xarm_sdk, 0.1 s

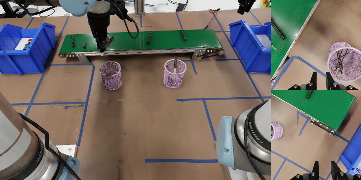R 480 -355 294, 4 2 -100, 51 -86 0, 23. L 461 165 164, 7 11 -99, -83 -55 -12, 17. Camera -123 23 614, 63 1 -78, -1 -100 -3
right.set_servo_cartesian([480.2, -354.9, 293.7, -180.0, -2.7, 30.5])
right.set_gripper_position(219)
left.set_servo_cartesian([460.6, 165.2, 164.4, -172.9, 3.1, -56.1])
left.set_gripper_position(165)

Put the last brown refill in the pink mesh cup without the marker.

right.set_servo_cartesian([480.2, -354.6, 293.5, -180.0, -2.7, 30.5])
right.set_gripper_position(215)
left.set_servo_cartesian([461.7, 165.3, 163.5, -172.9, 2.8, -55.6])
left.set_gripper_position(162)
